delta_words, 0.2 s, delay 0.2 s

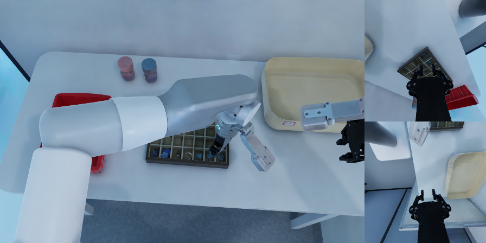R 353 593 231, 0 100 0, 7 0 100, 29. L 108 773 301, 0 100 0, -66 -1 -75, 28. Camera 862, 0 89 45, 100 0 0

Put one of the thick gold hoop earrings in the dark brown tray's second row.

R right 0 tipaway 0 open 1 L left 18 up 1 away 35 tipaway 6 cw 3 open 1
